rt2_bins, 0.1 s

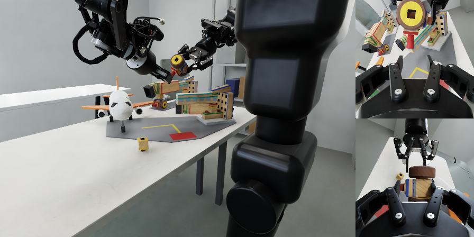R 340 -1 265, 16 87 -48, 92 5 39, 59. L 355 85 229, 22 -87 -43, -94 -7 -33, 48. Camera -131 587 296, 62 -73 -29, -77 -64 0

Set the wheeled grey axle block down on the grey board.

0 127 130 123 130 130 129 200 128 127 128 128 127 127 117
